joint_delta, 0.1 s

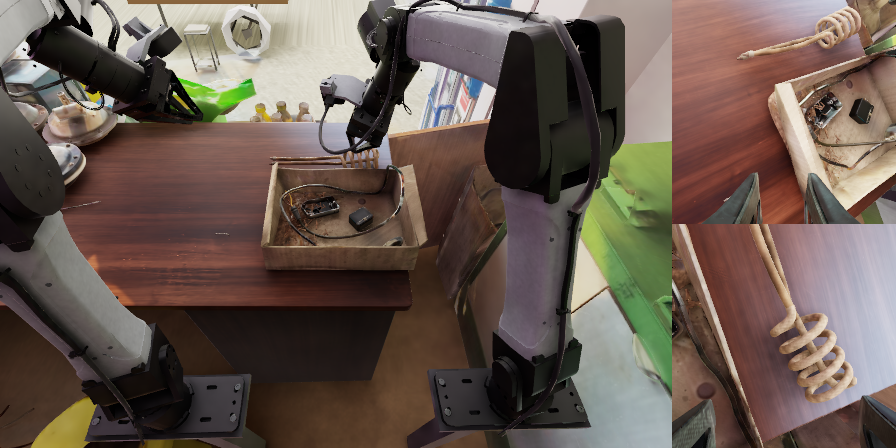R joints 20 120 107 -56 -8 -53, 455 -52 142, 29 26 -92, 93 -30 21, 69. L joints 15 101 98 -74 38 28, 380 235 238, 34 -55 -76, -37 -82 43, 24. Camera -96 12 550, 62 -2 -78, -2 -100 1

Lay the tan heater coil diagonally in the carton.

R488588632424466353501 L524542527467567657499
